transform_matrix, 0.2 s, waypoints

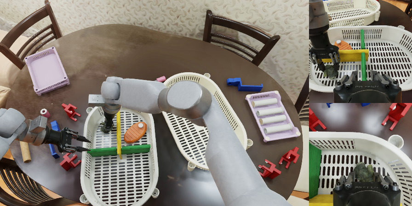R 600 34 25, 6 25 -97, 98 -22 0, 44. L 488 113 130, -15 -68 -72, -98 22 0, 33. Camera 66 -25 1026, 50 -16 -85, -30 -95 0
right matrix: 0.208 0.976 0.058 0.600 0.944 -0.216 0.250 0.034 0.257 0.003 -0.966 0.025; gripper: 0.044
left matrix: -0.161 -0.975 -0.150 0.488 -0.699 0.220 -0.681 0.113 0.697 -0.004 -0.717 0.130; gripper: 0.033

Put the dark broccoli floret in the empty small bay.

right matrix: 0.207 0.977 0.056 0.599 0.945 -0.215 0.248 0.035 0.255 0.001 -0.967 0.022; gripper: 0.000
left matrix: -0.161 -0.975 -0.150 0.488 -0.699 0.220 -0.680 0.113 0.696 -0.004 -0.718 0.130
